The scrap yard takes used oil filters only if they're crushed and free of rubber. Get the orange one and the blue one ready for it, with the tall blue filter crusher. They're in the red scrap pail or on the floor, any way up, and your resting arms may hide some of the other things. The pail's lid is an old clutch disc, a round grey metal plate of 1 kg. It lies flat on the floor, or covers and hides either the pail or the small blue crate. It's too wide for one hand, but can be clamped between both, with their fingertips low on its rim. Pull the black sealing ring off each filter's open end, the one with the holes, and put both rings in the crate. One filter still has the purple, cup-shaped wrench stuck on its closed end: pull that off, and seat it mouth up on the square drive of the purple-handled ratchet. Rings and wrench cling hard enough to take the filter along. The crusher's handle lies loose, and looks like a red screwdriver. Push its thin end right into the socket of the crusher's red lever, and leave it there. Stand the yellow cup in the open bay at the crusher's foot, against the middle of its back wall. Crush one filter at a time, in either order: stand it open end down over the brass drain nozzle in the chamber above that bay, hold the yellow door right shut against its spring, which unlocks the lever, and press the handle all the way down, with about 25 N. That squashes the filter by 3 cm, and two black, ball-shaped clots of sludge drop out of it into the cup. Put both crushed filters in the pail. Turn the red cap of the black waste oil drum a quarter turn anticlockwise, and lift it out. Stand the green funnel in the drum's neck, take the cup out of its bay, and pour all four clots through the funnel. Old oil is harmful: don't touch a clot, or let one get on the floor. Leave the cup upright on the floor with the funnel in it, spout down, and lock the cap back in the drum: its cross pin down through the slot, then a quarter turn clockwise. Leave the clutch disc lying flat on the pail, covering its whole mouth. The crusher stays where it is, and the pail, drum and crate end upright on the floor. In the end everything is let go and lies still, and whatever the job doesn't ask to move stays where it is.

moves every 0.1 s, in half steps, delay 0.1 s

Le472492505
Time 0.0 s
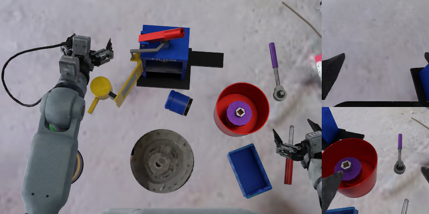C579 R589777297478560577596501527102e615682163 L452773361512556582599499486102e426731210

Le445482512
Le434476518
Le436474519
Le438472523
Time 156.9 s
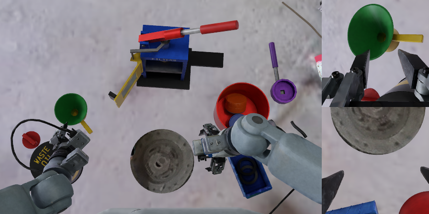C579 R530809278471596494484501599101e622708231 L429800296493577563572547450039e373685216

L452488489497440472500
L451492497495440474500
L450498500493442477500
L450502506494442479500
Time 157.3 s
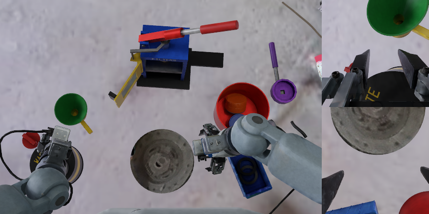C579 R530809278471596494484501599101e622708231 L419799294482583553595529487039e373683213

L452508505492442479500
L451514508490442479500
L447516508490442479500e502508504
L447520508490442479500e503508506
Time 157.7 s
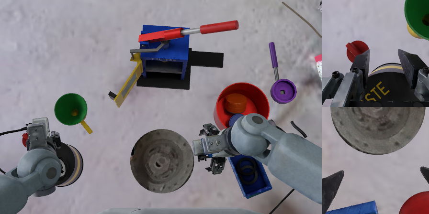C579 R530809278471596494484501599101e622708231 L410803293477591535595513528039e374685212

L444524506490444479500
L448530500488444479500
L447534494488444479500
L453532493490450479500
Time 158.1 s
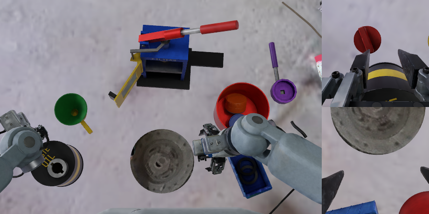C579 R530809278471596494484501599101e622708231 L401810291483597516577503564039e375688212

L455530491492456483500
L469522491495470489500
L479516492495480493500
L492508497498490496500
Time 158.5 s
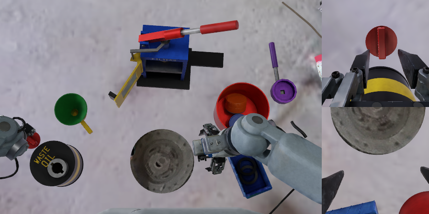C579 R530809278471596494484501599101e622708231 L395814289490599508560500580039e377690212

L496502500
hold
hold
L500520504
L499540506
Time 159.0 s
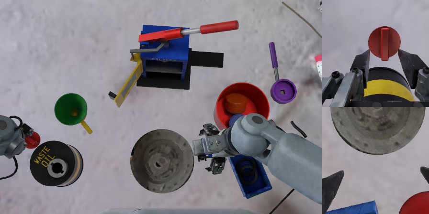C579 R530809278471596494484501599101e622708231 L394816290489599508559500581039e378692212

L498550504
L496550504
L498528502500500500461
L500510498500500500461
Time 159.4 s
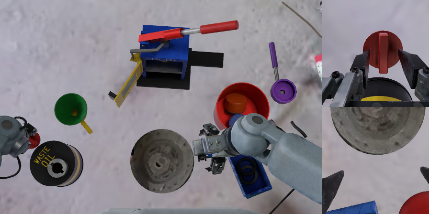C579 R530809278471596494484501599101e622708231 L394824290489599508559500581033e381697213

L500500502500500500473
L500502500500500498489
L500502500500500498489
L500500500500500500489
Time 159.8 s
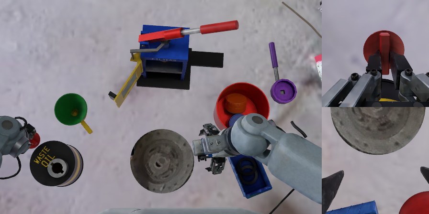C579 R530809278471596494484501599101e622708231 L394824290490599508559500581012e381698213

L502486500
L502474500
L500454502
L498440500
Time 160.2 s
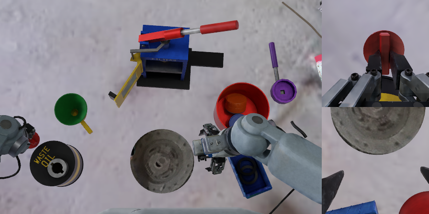C579 R530809278471596494484501599101e622708231 L394819290490599507558500581012e379695212

L500450502
L502466502
L504484498
L500494500
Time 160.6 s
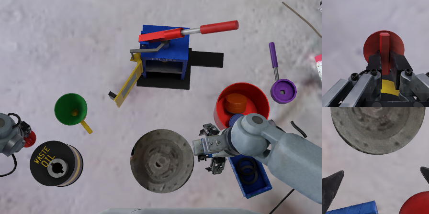C579 R530809278471596494484501599101e622708231 L394812290490599508559500581012e376690212

hold
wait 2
L498486504505502506490
L497470508507504511490
L509434511513510523490
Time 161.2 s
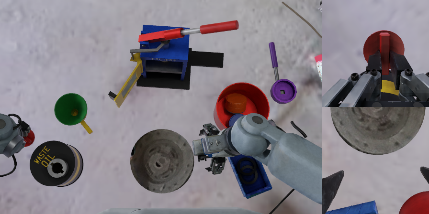C579 R530809278471596494484501599101e622708231 L393810291487599510559500581012e376688211

L518406514520514532490
L560402481515516524490
L586412446504516518490
L602432424501512506490
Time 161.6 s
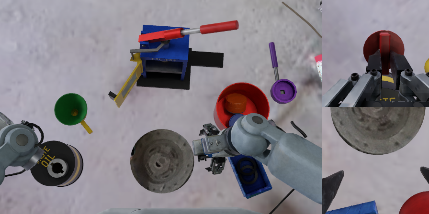C579 R530809278471596494484501599101e622708231 L397792290467592521565505576012e373682210

L605448418500504498490
L602462406501492494490
L606470405505484487490e506508481
L575506429503490488490e510516485
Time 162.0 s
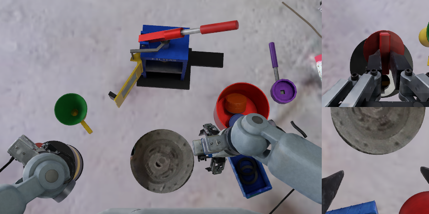C579 R530809278471596494484501599101e622708231 L419781271467592522561503579012e373682206

L544538461501496492490
L514532482
L503512492
hold
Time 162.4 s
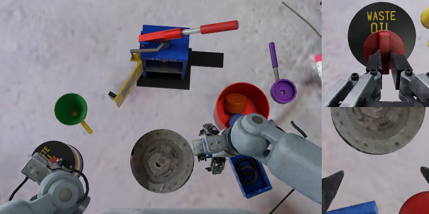C579 R530809278471596494484501599101e622708231 L424786266470593522559500580012e375685204

hold
L500506500
L502514500
L506514495
L506508495
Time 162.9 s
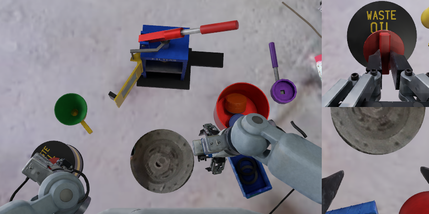C579 R530809278471596494484501599101e622708231 L424787265470593522559500580012e376686203

L506506497
L506508495
L502506498493500495490
L498504500489500489490
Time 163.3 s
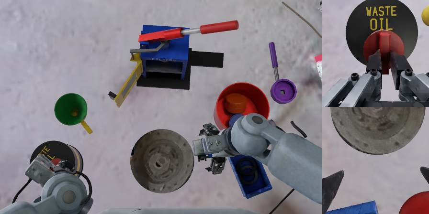C579 R530809278471596494484501599101e622708231 L425789265471594521559501581012e376686203

L498502502490500487490
L498502502490502487490
L498504502490502487490
L496504502490500487490
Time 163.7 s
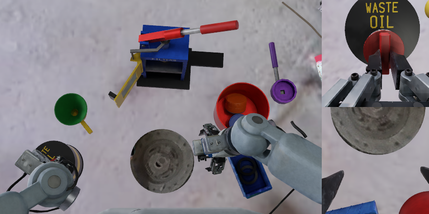C579 R530809278471596494484501599101e622708231 L425789265480597513560501580012e373680206

L496502502490500487490e483460524
L496502502490500487490e485462524
L496508502495502493490
L498514502
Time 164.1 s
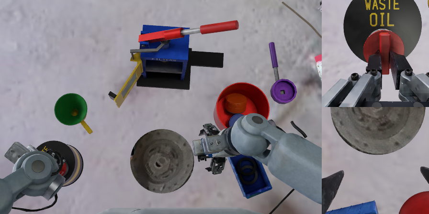C579 R530809278471596494484501599101e622708231 L424790266489599508560500580012e370675209

L500516498
L500514500
L500508502
hold
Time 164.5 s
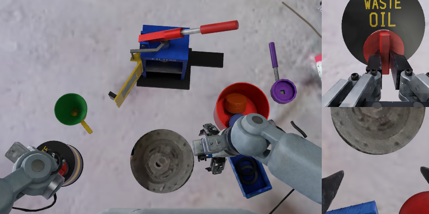C579 R530809278471596494484501599101e622708231 L424792266489599508560500580012e371675209

hold
hold
L500502498500512500490
L500502498500522500490
L500502498500546500490
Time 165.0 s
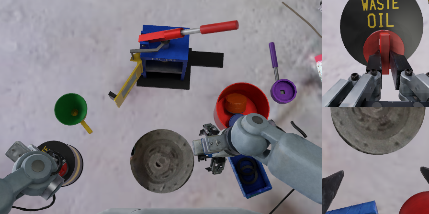C579 R530809278471596494484501599101e622708231 L424792266489599509566500575012e370673210

L502500498500568500490
L502500496500576500490
L502500496500578500490
L502500496498578500490
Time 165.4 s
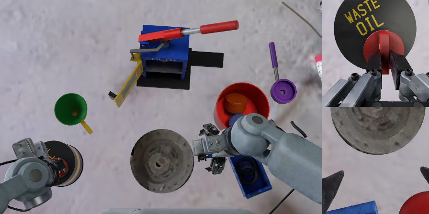C579 R530809278471596494484501599101e622708231 L424792266495599514596500529012e367664215

L500502496498576502490
L498502498500576500490
L500502496498578500490
L500502496498570500490
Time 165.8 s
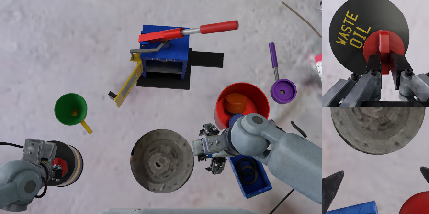C579 R530809278471596494484501599101e622708231 L424792266502599514597501477012e366657219

L500500496498558500490
L498500496500540500490
L498502496500524500490
L498502496498510500490
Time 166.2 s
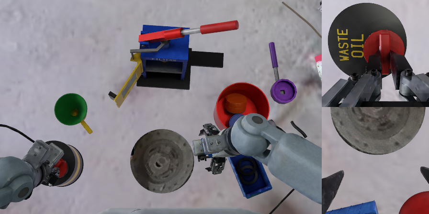C579 R530809278471596494484501599101e622708231 L424792266507599513581502441012e366653221

hold
hold
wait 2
R487530510500488500500 L500500498500500500529
R476560517500478500500 L500500500500500500529
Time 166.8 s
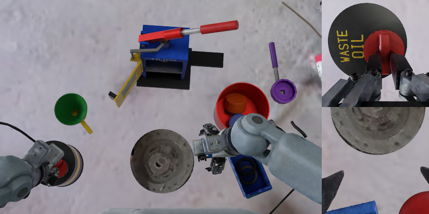C579 R530810278471596494482501598101e621709232 L424792266507599512580501440014e366653221

R476570521500478500500 L500500500500500500523
R484568520500478498500 L500500502500500500507
R495542511500488498500 L500486502500500500540
R502514504e490510499 L500472502500500500540
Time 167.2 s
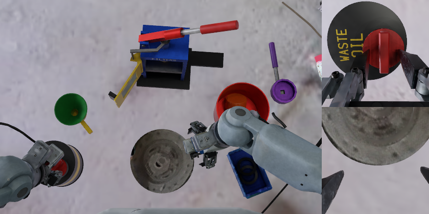C579 R524822281472595490466500594101e614715238 L423792265507599511580501441050e366651222

R504502502 L519446512506492497540
L540430518509482495532
L586464512511470487521
L620506511512458479510
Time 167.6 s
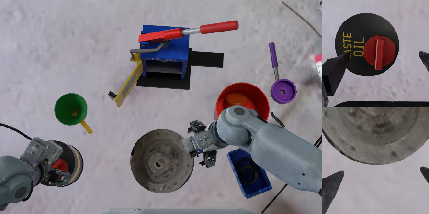C579 R525822282472596490466500594101e613715238 L431782269508598518588501453098e367651222

L628542494501458476500
L617564481494464479500
L607578484488464481500
L603586482484464480500e560638475
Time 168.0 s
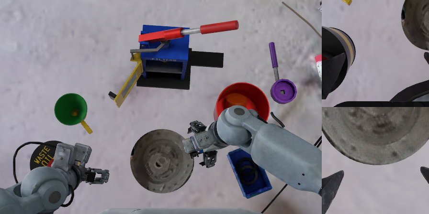C579 R525823281472595490466500594101e613715238 L456794265519596519597485481101e373680211

L598588495484460482500e566622495
L593592500480458484500
L588582510480454484500
L573572520483454488500
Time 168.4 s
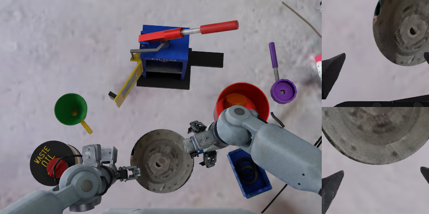C579 R525823281472596490466500594101e613715238 L477812264527595512595471515101e387704207

L546548519489466493500
L526530515494480497500
L507514509496490498500
L499504508
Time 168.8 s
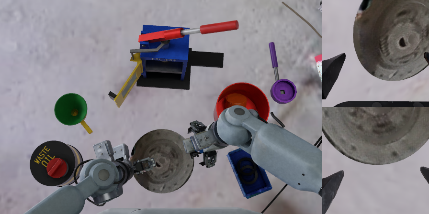C579 R525823281472596490466500594101e613716238 L485819266530595511589468532101e397714205

L495500507
L498500504
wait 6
R498518498 L502518502
R494536499 L504538502
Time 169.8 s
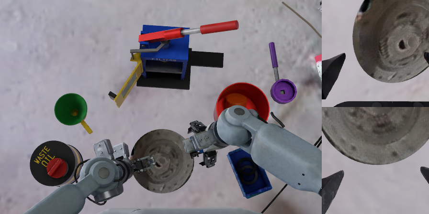C579 R524824282472595490466500594101e612716238 L485820268529595512589469533101e399715205

R493546495 L506548495
R495548494 L505548493
R495536494 L506534497
R495524494 L508522499
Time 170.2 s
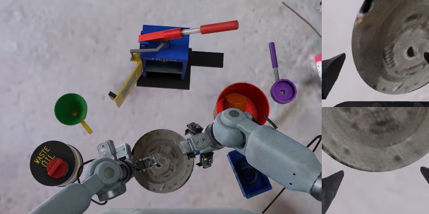C579 R523832281472595490466500594101e608719238 L486828267529595511589469533101e402718206

R487510493 L517510504
R481504492 L523504505
R475498491 L525498507
R466492488 L529494507
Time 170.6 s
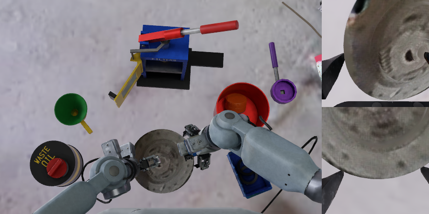C579 R522834280474596490467501594102e606720238 L489830269528595511589470533102e405721207

R454484483 L540486512
R443476478 L550478516
R443464480499498508500 L550462514503502494500
R446450486499496510500 L551448508503502490500
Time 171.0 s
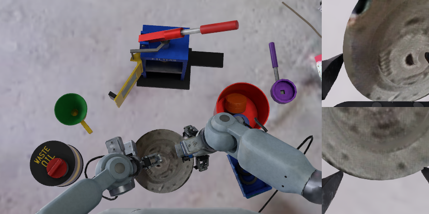C579 R521833279477597491468501595102e606721238 L488830270522597510591476534102e407722208

R450444488499496510500 L555438508502502486500
R450442488499496510500e499504490 L553436508504502485500
R449456490499494512500e493508491 L553450508504502485500
R448472486497496512500 L553466506502500486500
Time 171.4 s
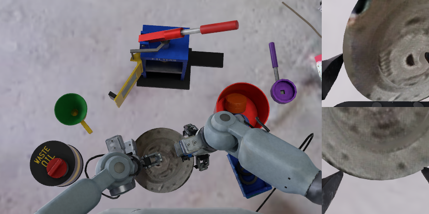C579 R521827280478597491468501595102e607720238 L488824270522597510591476533102e406721207

R450480484497496512500 L553472504502500486500
R450480484497496512500 L553472504502502486500
R450480484497496510500 L553472504502502486500
R450480484497496510500 L553472506502502486500
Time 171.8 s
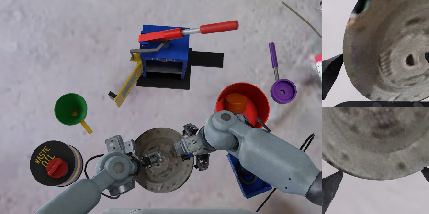C579 R521826280477597491468501595102e607720237 L488824270522597510591476534102e406721207

R450480484497496510500 L553472506502502486500
R450480486499496512500 L553474506502502486500
R454470489499496512500 L557462510502502486500
R461460492497496510500 L564452513502502486500
R476436501497496510500 L579428523504502485500
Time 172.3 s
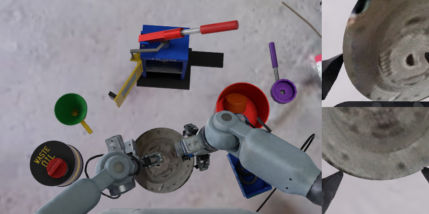C579 R522825280477597490468502595102e609719237 L488822269522597509591476533102e406722208

R487416512499498510500 L590408534504500485500
R494406517501498510500 L597394539504500483500
R494402519501496512500e528478497 L597392539506502483500
R496402519499496512500e528476497 L601392539506504485500
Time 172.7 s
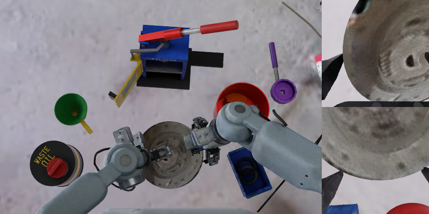C579 R530811285478597491468502595102e616713238 L496809275521597510591477534102e412725211

R498404518499496512500 L603392537504502485500
R508414521499494510500 L611402540504502483500
R515424526499494510500 L618412545504504481500e554526570
R521446530499496512500 L626432548504504483500e556522586
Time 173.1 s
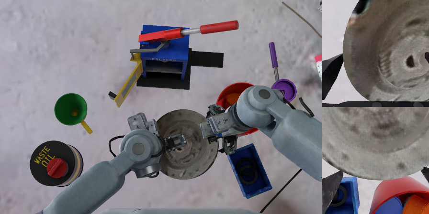C579 R539798291478597490468502595102e622707238 L506796281521597510591477535102e420730218

R526462533499496512500 L629450552504504485500
R529478529497496510500e524466513 L632464549504504483500
R530486531497496510500e520468516 L630470550504504483500e562504590
R530490531497496510500 L631474552504504485500e556494602
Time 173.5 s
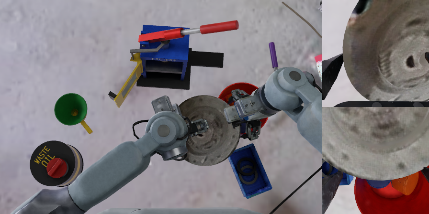C579 R557794301478597491468501595103e628698239 L523793291521597510591476535102e434733234

R530492533497496510500 L631472556504506485500
R530492535497496512500 L631472556504504485500
R530494533497496512500 L631472556504504485500e568478587
R526498531497498510500 L625474554504504485500e557470592
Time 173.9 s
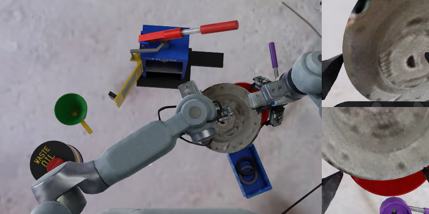C579 R573794311478597491467501595103e631694241 L540794300522597509591476535102e445731249

R516502530497498510500e499488524 L615476555507504487500
R494508517497496512500e497492525 L593482540506502485500
R478514504497496510500 L577486525506502485500e520476548
R459522493497496510500 L560492515505502487500e502474550
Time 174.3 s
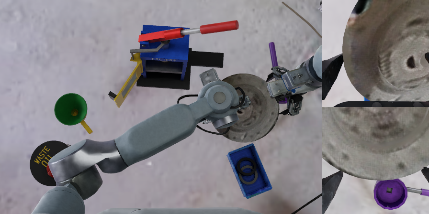C579 R583796316478597491468501595103e631692244 L550796306522597509591476535102e452728259

R447526494499496512500 L548494515507504487500
R455520495497494512500 L531492507505504487500
R471516495497494510500 L520486496505504487500e472488517
R486512502497496510500 L509482495505502487500e462486522
